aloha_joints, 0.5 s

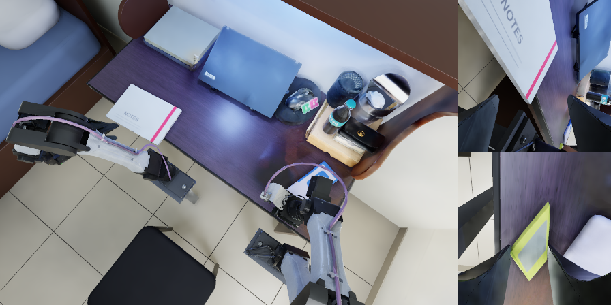R joints 15 68 29 -48 -22 -81, 141 -182 19, -6 37 -93, 99 11 -2, 39. L joints 120 117 68 -84 54 62, 5 481 83, 90 6 -44, 44 -21 87, 75. Camera -17 -47 853, 25 18 -95, 58 -81 0
[2.086, 2.036, 1.181, -1.458, 0.943, 1.090, 0.86, 0.254, 1.185, 0.500, -0.842, -0.381, -1.415, 0.45]

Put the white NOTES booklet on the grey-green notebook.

[2.134, 2.326, 1.104, -1.297, 1.025, 1.007, 0.86, 0.254, 1.185, 0.502, -0.842, -0.381, -1.416, 0.30]
